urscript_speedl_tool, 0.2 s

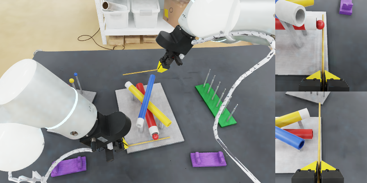R 85 502 552, -47 88 -9, -21 -1 98, 3. L -51 561 263, 46 88 9, 21 -1 -98, 4. Camera 592, -1 75 66, 100 1 0

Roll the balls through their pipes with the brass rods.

speedl(in_tool([-0.027, -0.002, 0.048, 0.00, 0.00, 0.00]), a=5) # right
rq_move(255) # right
speedl(in_tool([0.000, 0.000, 0.000, 0.00, 0.00, 0.00]), a=5) # left
rq_move(255) # left
